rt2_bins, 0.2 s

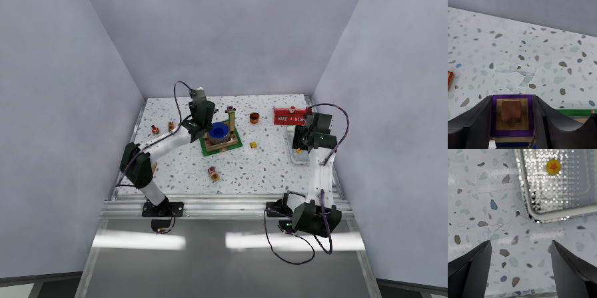R 243 -356 204, 63 -9 -77, -13 -99 1, 51. L 426 120 255, 93 31 -21, 31 -95 -1, 31. Camera -208 -47 932, 51 5 -86, 1 -100 -5

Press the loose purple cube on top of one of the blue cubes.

0 128 128 128 128 128 128 101 127 129 123 130 131 128 254
